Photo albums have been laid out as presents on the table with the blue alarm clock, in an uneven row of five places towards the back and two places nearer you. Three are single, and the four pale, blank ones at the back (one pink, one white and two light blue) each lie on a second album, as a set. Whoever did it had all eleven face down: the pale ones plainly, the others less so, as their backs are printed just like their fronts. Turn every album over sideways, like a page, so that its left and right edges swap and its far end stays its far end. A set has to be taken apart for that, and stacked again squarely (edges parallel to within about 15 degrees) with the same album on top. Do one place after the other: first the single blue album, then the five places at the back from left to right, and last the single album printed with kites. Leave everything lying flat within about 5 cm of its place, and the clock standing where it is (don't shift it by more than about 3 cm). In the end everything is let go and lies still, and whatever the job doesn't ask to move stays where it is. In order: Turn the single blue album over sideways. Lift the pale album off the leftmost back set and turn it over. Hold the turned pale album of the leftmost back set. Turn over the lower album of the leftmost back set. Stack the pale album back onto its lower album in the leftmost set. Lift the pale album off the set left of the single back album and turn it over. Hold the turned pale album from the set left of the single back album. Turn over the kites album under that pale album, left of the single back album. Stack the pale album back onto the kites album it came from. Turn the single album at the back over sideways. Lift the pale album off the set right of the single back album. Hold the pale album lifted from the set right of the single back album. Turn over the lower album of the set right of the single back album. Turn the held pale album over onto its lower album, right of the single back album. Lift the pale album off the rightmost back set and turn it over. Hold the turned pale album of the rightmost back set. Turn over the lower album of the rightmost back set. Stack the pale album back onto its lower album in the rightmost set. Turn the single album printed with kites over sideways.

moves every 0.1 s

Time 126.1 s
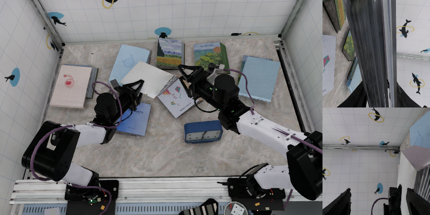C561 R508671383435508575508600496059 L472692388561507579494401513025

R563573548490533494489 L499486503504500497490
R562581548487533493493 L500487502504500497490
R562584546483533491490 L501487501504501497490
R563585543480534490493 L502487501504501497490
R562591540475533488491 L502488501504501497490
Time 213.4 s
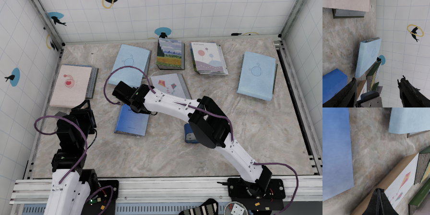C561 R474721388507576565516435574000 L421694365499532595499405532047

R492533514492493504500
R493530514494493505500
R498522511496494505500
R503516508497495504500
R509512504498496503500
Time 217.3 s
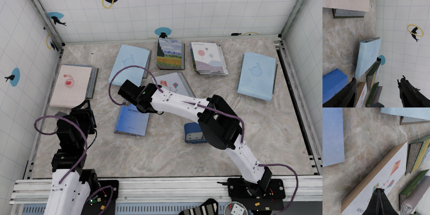C561 R481715386509574567509433573000 L421694365499532595499405532047

R500482505508499505500
R515461500512498505514 L500500500500500500515
R527434496517497506510 L500500500500500500515
R536412493520495508521 L500500500500500500525
R540406493522495509513 L500500500500500500518
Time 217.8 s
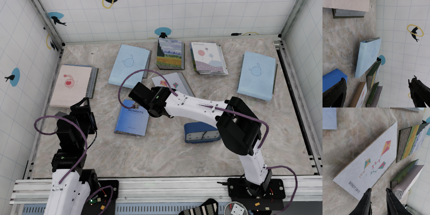C561 R491708382508569572505428569017 L421694365499532595499405532070

R547421494520494508522 L500500500500500500509
R554439496518495506516
R559459498515493506518
R558468498513491507510
R560473498512489507514
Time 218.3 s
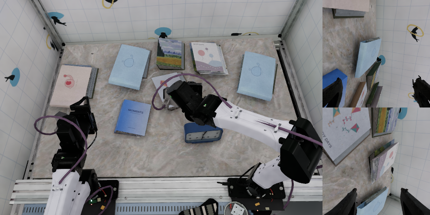C561 R520689377500555583504417555050 L421694365499532595499405532079

R558474498512488508509
R559479496512487506513
R559484493511485503509
R557486494510487500514
R554485496511490498510
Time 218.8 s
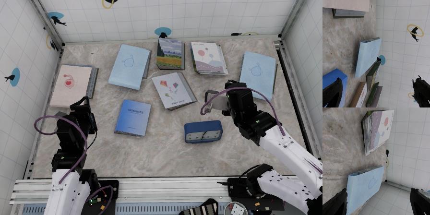C561 R555687373500549587504413548072 L421694365499532595499405532079

R539484499510493497511
R527485501509495497506
R506484504508494499500
R496484505507493501500
R490484505507493502500
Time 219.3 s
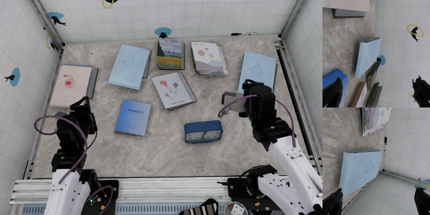C561 R567688372504547588500412547080 L421694365499532595499405532079

R491483505508494503500
R492483505508495503500
R492483505508495504500
R493485504507496503500
R495489503505497502500
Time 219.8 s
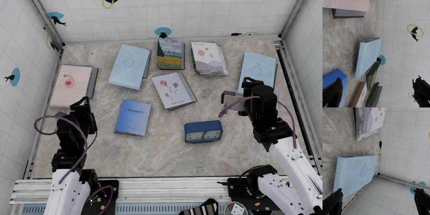C561 R566685373500542591500409542080 L421694365499532595499405532079

R497494502503498501500
R499498501
hold
hold
hold
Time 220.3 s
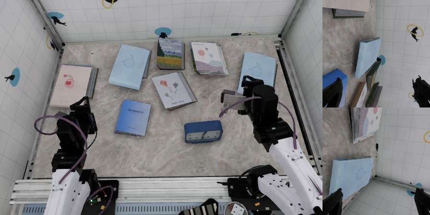C561 R565683374498540591500409540080 L421694365499532595499405532079

hold
hold
hold
hold
hold
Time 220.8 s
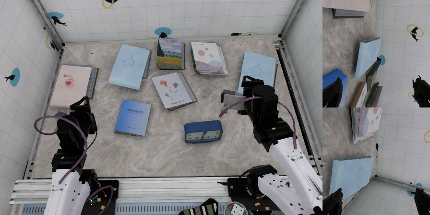C561 R565683374498540591500409540080 L421694365499532595499405532079

hold
hold
hold
hold
hold
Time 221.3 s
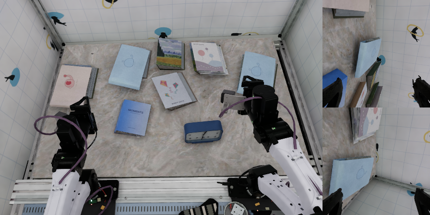C561 R565683374498540591500409540080 L421694365499532595499405532079

done
